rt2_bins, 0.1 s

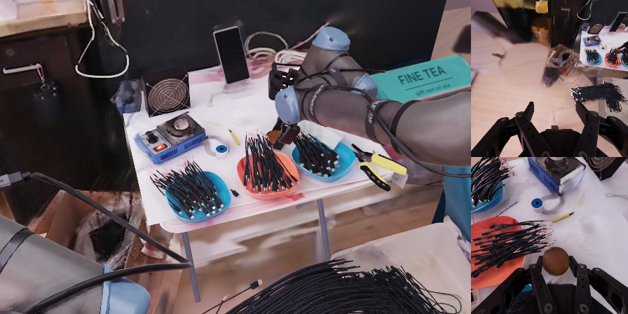R 853 -316 23, 18 33 -93, 88 -48 0, 59. L 369 365 418, 46 -1 -89, 1 -100 2, 87. Camera -90 302 998, 65 -34 -68, -47 -88 0

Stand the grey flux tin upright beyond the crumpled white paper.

0 128 128 129 128 128 128 199 128 128 128 128 128 128 1
